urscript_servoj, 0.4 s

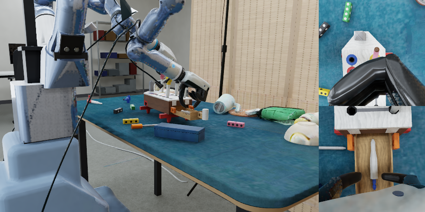R joints 58 -89 15 -107 -5 83 -48, 415 -178 79, 5 37 -93, 99 -14 0, 32, tips -7 94 118, -23 118 144, -25 79 89, -39 79 74, -58 82 68. L joints -94 -85 -25 -90 -34 79 97, 477 103 181, -4 21 -98, 99 -13 -7, 20, tips 2 98 118, 24 115 143, 24 77 86, 39 75 74, 56 75 66. Camera -234 -966 266, 54 82 -18, 84 -55 0
servoj([1.0058, -1.5487, 0.2646, -1.8595, -0.0841, 1.4399, -0.8319]) # right
rq_move(174) # right
set_thumb([-0.007, 0.094, 0.118]) # right
set_index([-0.023, 0.118, 0.144]) # right
set_middle([-0.025, 0.079, 0.089]) # right
set_ring([-0.039, 0.079, 0.074]) # right
set_little([-0.058, 0.082, 0.068]) # right
servoj([-1.6450, -1.4903, -0.4373, -1.5762, -0.5888, 1.3704, 1.6885]) # left
rq_move(205) # left
set_thumb([0.002, 0.098, 0.118]) # left
set_index([0.024, 0.115, 0.143]) # left
set_middle([0.024, 0.077, 0.086]) # left
set_ring([0.039, 0.075, 0.074]) # left
set_little([0.056, 0.075, 0.066]) # left

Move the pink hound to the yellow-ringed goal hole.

rq_move(180) # right
servoj([-1.6404, -1.5049, -0.4306, -1.5677, -0.5762, 1.3681, 1.6815]) # left
rq_move(162) # left
set_thumb([0.003, 0.095, 0.121]) # left
set_index([0.024, 0.119, 0.144]) # left
